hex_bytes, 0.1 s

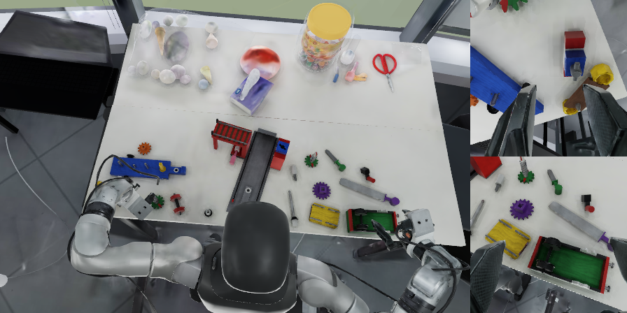R 414 808 171, -24 61 75, 96 1 30, 86. L -306 915 256, -19 97 18, -63 1 -77, 36. Camera 993, 2 92 39, 100 -2 0

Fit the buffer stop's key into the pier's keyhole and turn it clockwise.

8008008008008008000007FA81781D7EB7FD7ED909
